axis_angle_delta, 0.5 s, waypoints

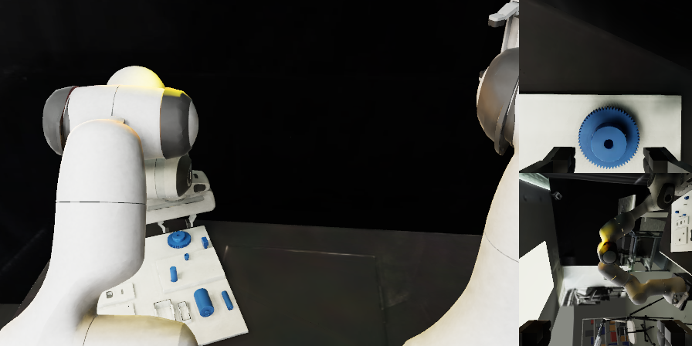R 401 -310 615, -40 91 -11, 4 -10 -99, 78. L 626 283 59, 0 1 -100, 38 -93 -1, 49. Camera -387 31 880, 84 3 -54, 4 -100 0

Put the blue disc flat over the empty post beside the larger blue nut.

right position: 0.0 0.0 0.0
left position: -0.1 -0.1 -2.7; rotation: -0.29 -0.28 -0.91 0.2; gripper: 5.0
